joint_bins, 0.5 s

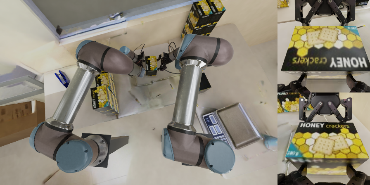R joints 81 -10 77 -145 -51 72, 678 -123 72, -1 64 -77, 100 2 0, 88. L joints 71 -6 73 -172 -118 -117, 673 -15 66, 2 -52 -86, -100 -1 -2, 88. Camera 83 1 1175, 29 4 -96, -1 -100 -4

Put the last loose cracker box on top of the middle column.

128 120 135 130 128 128 255 128 120 134 130 128 128 255
